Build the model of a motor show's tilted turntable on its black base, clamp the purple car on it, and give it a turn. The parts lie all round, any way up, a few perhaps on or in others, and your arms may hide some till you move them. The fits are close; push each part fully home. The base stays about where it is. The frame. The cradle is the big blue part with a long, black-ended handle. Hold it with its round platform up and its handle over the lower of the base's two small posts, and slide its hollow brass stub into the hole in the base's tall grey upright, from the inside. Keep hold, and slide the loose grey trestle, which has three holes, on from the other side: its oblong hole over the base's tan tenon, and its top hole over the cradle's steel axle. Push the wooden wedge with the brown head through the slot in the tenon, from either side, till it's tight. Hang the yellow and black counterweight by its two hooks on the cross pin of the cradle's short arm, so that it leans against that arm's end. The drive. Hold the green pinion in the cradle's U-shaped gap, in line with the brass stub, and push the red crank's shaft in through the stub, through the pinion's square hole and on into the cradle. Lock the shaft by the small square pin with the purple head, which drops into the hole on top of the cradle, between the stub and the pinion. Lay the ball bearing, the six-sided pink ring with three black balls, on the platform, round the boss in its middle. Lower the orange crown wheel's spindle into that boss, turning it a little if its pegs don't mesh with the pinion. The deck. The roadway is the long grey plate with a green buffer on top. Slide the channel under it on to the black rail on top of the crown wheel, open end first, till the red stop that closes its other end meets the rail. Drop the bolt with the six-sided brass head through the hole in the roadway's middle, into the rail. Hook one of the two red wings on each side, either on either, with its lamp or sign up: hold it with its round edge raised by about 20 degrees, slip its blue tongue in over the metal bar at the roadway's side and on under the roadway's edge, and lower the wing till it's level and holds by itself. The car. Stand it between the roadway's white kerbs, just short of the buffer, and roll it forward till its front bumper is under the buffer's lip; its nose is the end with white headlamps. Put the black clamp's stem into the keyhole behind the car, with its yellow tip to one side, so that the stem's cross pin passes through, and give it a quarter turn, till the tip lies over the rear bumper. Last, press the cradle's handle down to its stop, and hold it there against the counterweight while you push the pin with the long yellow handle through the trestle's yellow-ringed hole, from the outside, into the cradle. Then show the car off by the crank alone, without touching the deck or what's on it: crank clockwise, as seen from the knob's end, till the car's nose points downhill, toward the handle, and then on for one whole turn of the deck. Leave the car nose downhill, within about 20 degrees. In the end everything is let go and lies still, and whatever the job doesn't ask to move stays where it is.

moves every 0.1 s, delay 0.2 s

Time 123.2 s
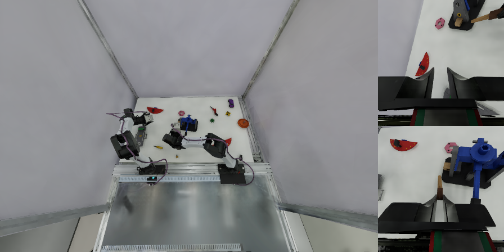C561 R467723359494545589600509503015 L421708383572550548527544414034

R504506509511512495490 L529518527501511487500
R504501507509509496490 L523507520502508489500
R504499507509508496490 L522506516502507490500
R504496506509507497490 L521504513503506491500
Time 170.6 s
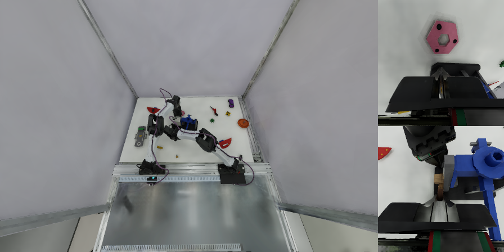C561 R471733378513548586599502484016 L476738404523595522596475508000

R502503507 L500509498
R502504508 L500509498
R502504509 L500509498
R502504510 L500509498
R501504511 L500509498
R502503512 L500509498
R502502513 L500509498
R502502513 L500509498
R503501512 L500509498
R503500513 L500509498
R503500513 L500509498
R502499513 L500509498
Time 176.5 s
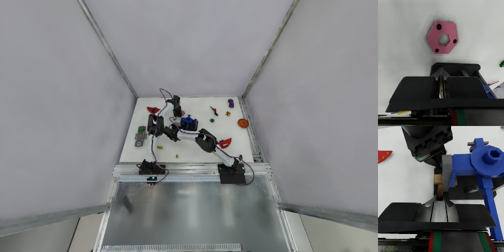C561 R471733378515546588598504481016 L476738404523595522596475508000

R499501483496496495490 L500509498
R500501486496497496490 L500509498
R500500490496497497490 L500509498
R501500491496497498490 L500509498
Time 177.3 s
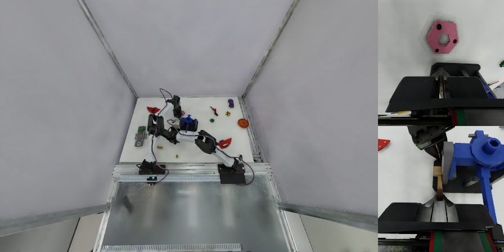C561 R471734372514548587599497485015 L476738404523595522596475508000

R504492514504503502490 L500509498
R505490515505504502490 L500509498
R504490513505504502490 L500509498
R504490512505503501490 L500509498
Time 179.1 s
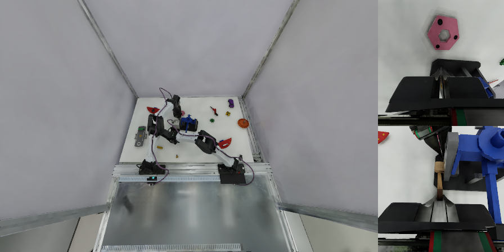C561 R470736371512551585599498487016 L476736402522595520597476509000

R501496503 L465442498508497501500
L458447493508497502500
L457454487506498503500
R500504495498499499490 L455455485507498503500
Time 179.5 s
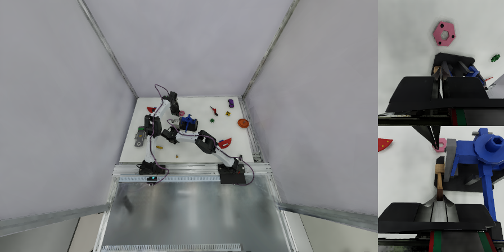C561 R470734372513549586599500486016 L470725403522594525596475510000

R500506489496498499490 L456454486508499503500
R499509485495497498490 L456456485508499503500
R499507483495497498490 L457457485510499503500
R499504481495497498490 L456460483510499503500
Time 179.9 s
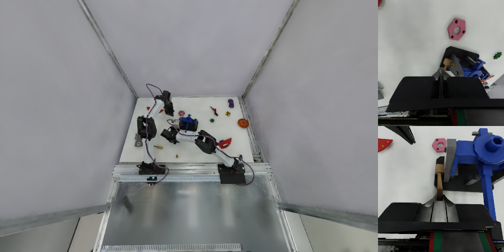C561 R470734372513549586599500486016 L458717398519594528596477513000

R499503479494497498490 L458463481509499504500
R498499477494497498490 L458463482510499504500
R498496476493497498490 L458464481510499504500
R498498473491495497490 L459468479510499504500
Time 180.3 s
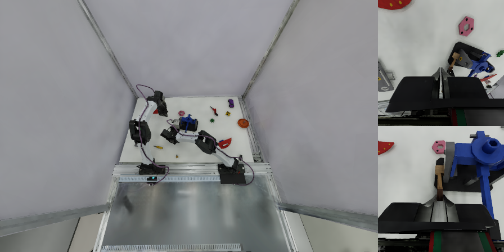C561 R470731372514546588599501484016 L445709392515593534596479516000

R497505468488493496490 L459469478510499505500
R498512465485492495490 L459471476510499505500
R498516464484492494490 L461473476510499505500
R497516463482491498490 L461475474510499506500
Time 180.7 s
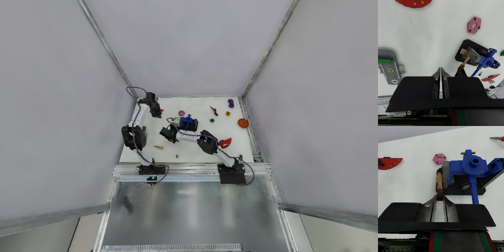C561 R470723374515542590598505481016 L435704386512592538596480518000

R496514461479489501490 L462478472510498506500
R495513460477488504490 L464480471510499507500
R495511456473486507490 L467485468510498508500
R496515452469484509490 L469490467511497509500
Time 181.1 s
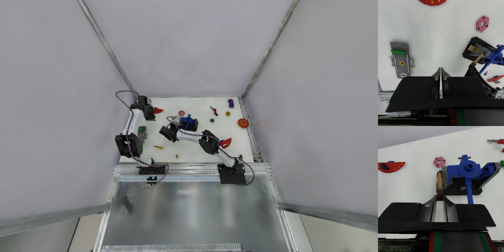C561 R470716373514542590598509480016 L425701377507590543596483521000

R496528453470484505490 L478492476509498508500
R497528454469483507490 L489489488506499502500
R496527452468481508490 L498485500503500496500
R495523449467478511490 L511483499498500488514
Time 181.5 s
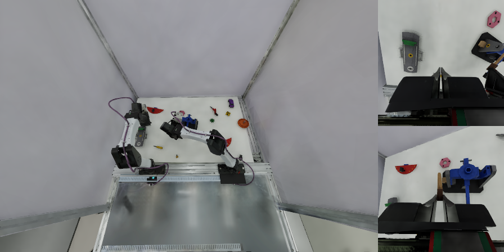C561 R470705371503549587596523484016 L417701366500588547596487524000

R491513448467477515490 L521478496494499482509
R488508447469475518490 L533471492491499477515
R484507446470474519490 L540469487489498475506
R482510444470472519490 L546469482486497473514
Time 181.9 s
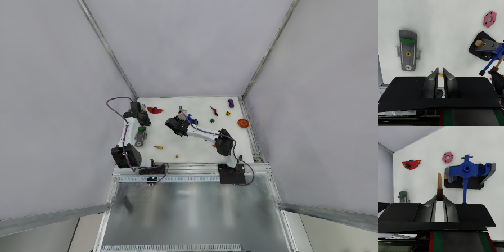C561 R473698368489558580593535488016 L419698366506589545595481525010

R480511444471470519490 L549470479484496473509
R479511444472468519490 L552470478483496473514
R479510443474467519490 L552470478482495473509
R477508443476466520490 L551470478481494474509
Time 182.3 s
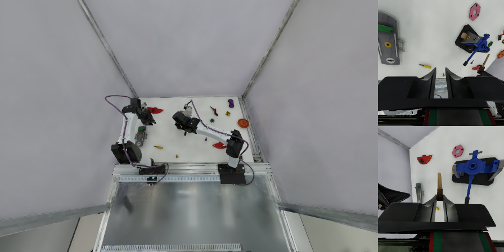C561 R474688365467561572585553494016 L430692363524590535588464531024

R476508443478465519490 L548471480481494476500
R476514445480468514490 L537475483484495481500
R476518448482469511490 L532477485486495483500
R477523449483470509490 L528479487487495485500
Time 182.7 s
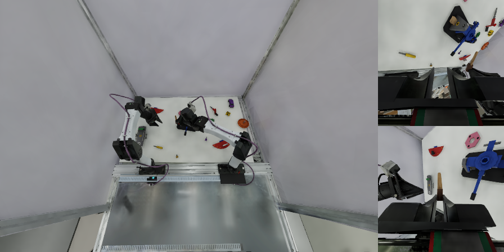C561 R475681362447558562573568499016 L443688360541589522578454542033

R479526450484471507490 L526479488489496485500
R481526452485473506490 L524480489490497487500
R482524454486474504490 L518481491493498489500
R482524454487476503490 L516483493493498490500
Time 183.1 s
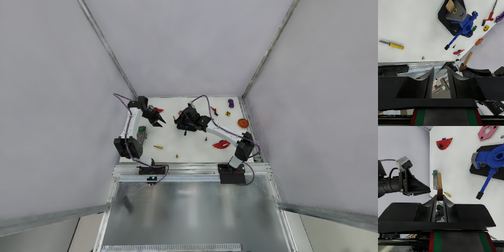C561 R473679360436554555566575503016 L450686357549586514571452551034

R484526456487477501490 L515485494494498490500
R485528456487479500490 L516486494493498490500
R485529456487479499490 L516487494493498490500
R486529457487480499490 L516488493493498490500
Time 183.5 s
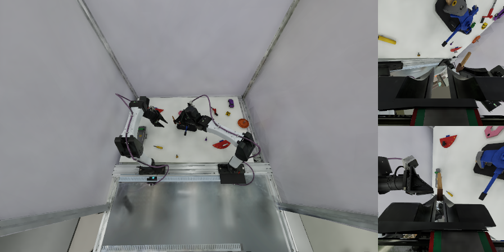C561 R472678360432552552563577505016 L453685356553584510567451556034

R487526460488481499490 L513489493494499491500
R488519465489483500490 L510489493495499493500
R488512470491485501490 L508490494496500494500
R490508475492487501490 L506491494496500495500
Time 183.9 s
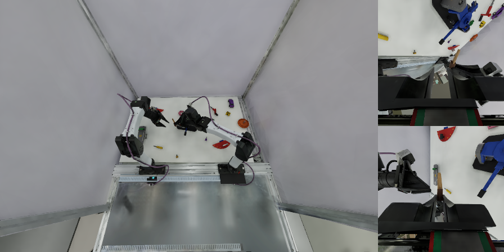C561 R472683357431555547564577505016 L456684356557582508564450559034

R493508481493490501490 L506491494497501495500
R495508486494492500490 L505490493497501495500
R496506490495495500490 L505490494498500496500
R498504494497496500490 L503492496499500497500
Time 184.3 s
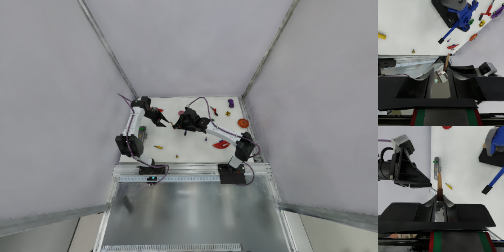C561 R470684352427556539563577508016 L457684356558581506563450560034

R499500497 L502493498
R499497499 L501495500
R500497501 L500496501
R500497502 L499498501
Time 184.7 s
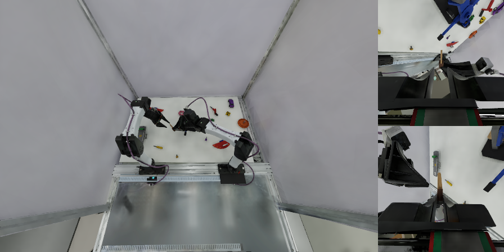C561 R469686349425558533563577507016 L458683355561579504561450561034

R500497502
R500497503
R500497502
R500497502
R500497502
R500497502
R500497502 L503506499
R500497502 L507512498
R500497501 L510517498
R500497501 L511520498
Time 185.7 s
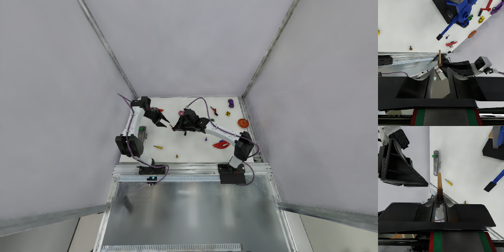C561 R469686349425558533563577508016 L458682355561579505561449561034

R499497500 L508516500
R499497501 L506514502
R500497501 L505513502
R500497501 L504512501
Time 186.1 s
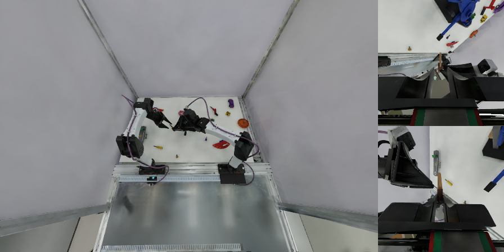C561 R469686349425558533563577508016 L461686354561579504561450561034

R500497501 L504513501
R499497500 L504513501
R499497500 L504513500
R499498500 L504513499
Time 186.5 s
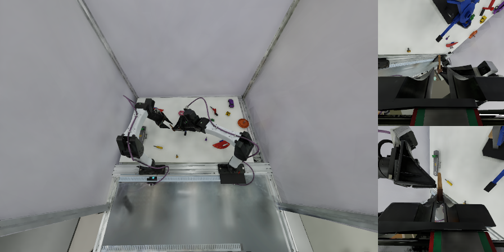C561 R469686349425558533563577508016 L463687354562579504561449561034

L503512499
L502511500
L502511500
L501510500
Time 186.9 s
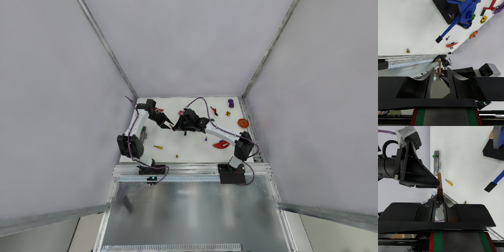C561 R469685349425557533563578508016 L464689354562578504561449561034

L501510499
L500509498501500501487
L499509498501500501487
L499508498500500501490
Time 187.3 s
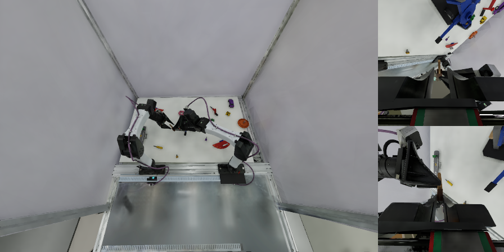C561 R469685349425557533563578508016 L465689355562578505560449561032

L499507499
L499506499
L499505499
L499503500
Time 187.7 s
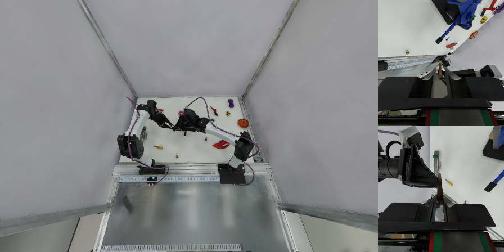C561 R469685349425557533563578508016 L465691355562578505560449561021

L500501500501500501478
L500500501501500501478
L500500500500500501487
hold
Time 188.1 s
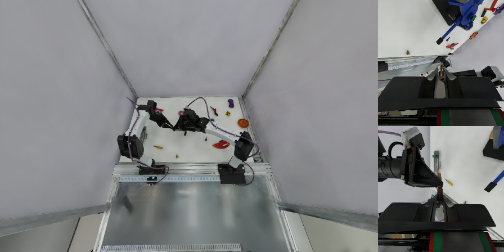C561 R469685349425557533563578508016 L465691354562578505561448561008

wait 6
R500500500500501501531
R500499501500501501531
R500500500500500501528
hold
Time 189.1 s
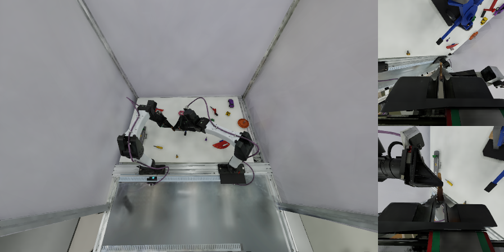C561 R469685349425557533562578508030 L465692354561579505561449560004

L500498501
R501502498 L500497501
R501502498 L500497501
R505499495 L501497501
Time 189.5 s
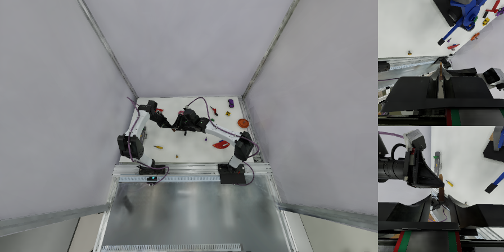C561 R469685350425556534562578508045 L465692354560580505562450561004

R509496493 L501497501
R516491490 L502497501
R521486488 L501498501
R521487488503498496500 L501498501
R521492489507496493500
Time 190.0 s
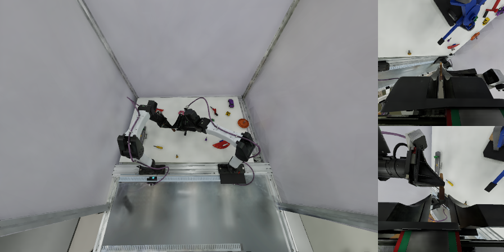C561 R470683349424555534561579509045 L465692354560580504562450561004

R516501491512494488500
R513506492516492485500
R511507494520492484500
R509505493523491484500
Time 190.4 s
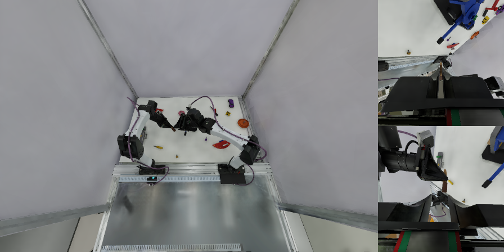C561 R475678346424554536562577517045 L465692354561579504561449561004

R508500494525490484500
R509500496525491484500
R509502498525491483500
R509503499525492482500
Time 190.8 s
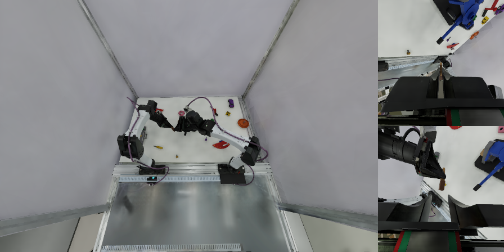C561 R475678344427555540568564536045 L465691354561579504561449561004

R508503498525492482500
R508502498525492482500
R508502498525492482500
R508502499525493481500
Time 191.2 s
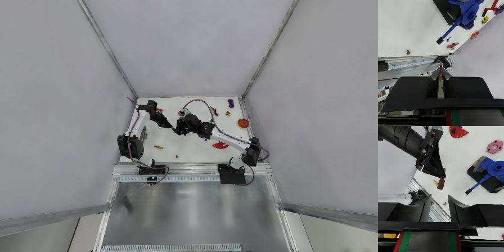C561 R475679342430554546570545555045 L465691354561579504561449561004

R508502500525493481500
R508503500524493481500
R508503501524494481500
R507503501524494480500
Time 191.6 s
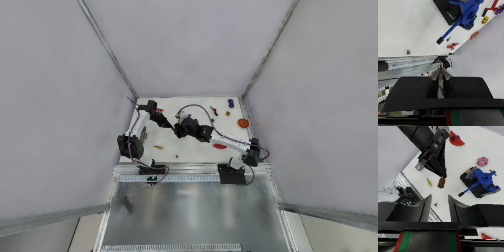C561 R475679340433553552569521569045 L465691354561579504561449561004

R506504501524494480500
R506505501524494480500
R505506503524494480500
R505507503524495479500
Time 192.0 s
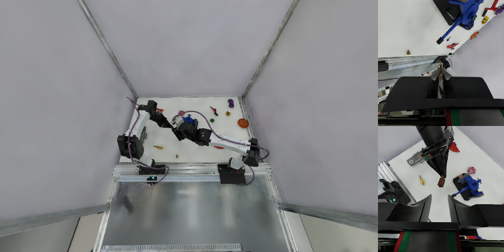C561 R475678338436551557565496576045 L465691354561579504561449560004

R503507503524495479500
R502507503524495479500
R502510503524495478500
R501512503523496477500
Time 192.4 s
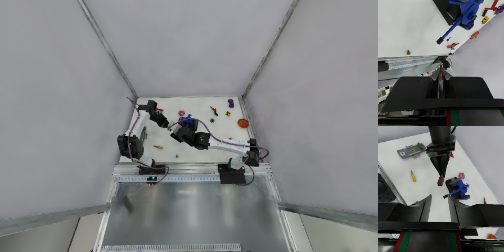C561 R476678337439548563556470577045 L465691354561579504561449560004

R501513503523496477500
R500512503523496477500
R501511503523497476500
R500510503522497476500
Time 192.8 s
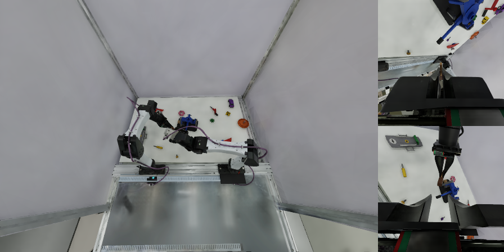C561 R475678336442544568544447572045 L465691354561579504561449560004

R500509502522497476500
R500510502522497475500
R501511502522498475500
R500511502522498475500
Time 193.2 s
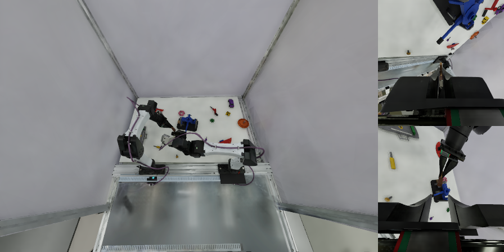C561 R474679335445540574529427562045 L465691354561579504561449560004

R501511502522499474500
R501510502521499474500
R500509502521499474500
R500509501521499474500
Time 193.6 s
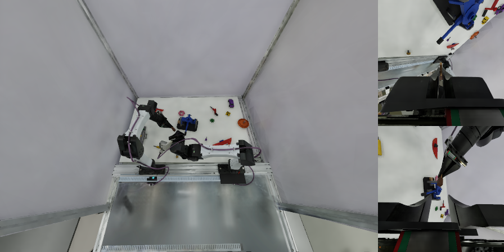C561 R474681334450536578511412547045 L465691354561579504561449560004

R500509501521499474500
R500509501520500473500
R500508501520500473500
R500508502520501473500
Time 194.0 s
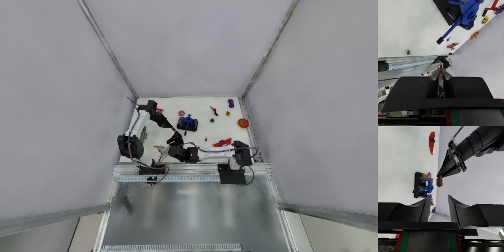C561 R473682334453531583491405530045 L465691354561579504561449560004

R500509502519501473500
R499509502519501472500
R499509503519502472500
R499509503519502471500
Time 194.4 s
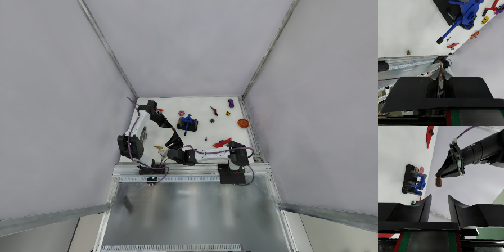C561 R472682335458526587470406514045 L465691354561579504561449560004

R499509504517502473500
R500508505515502476500
R501507504510502482500
R502507503507503487500
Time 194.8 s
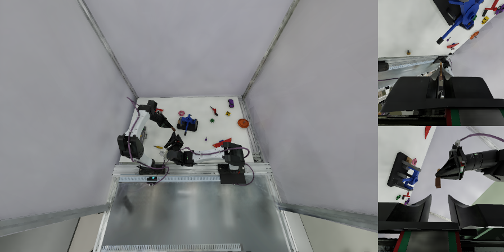C561 R471683336462521590451413499045 L465691354561579504561449560004

R502508502504503491500
R502509501503503493500
R502511501502503493500
R502511501502502493500
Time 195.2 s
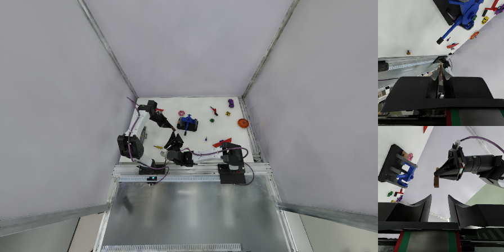C561 R471682336464518591444417494045 L465691354561579504561449560004

R501511501501502494500
R501507501500501496500
R501503500
R501501500
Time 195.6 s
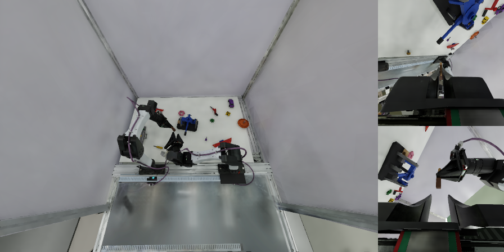C561 R471684336466518592441420494045 L465691354561579504561449560004

hold
hold
hold
hold
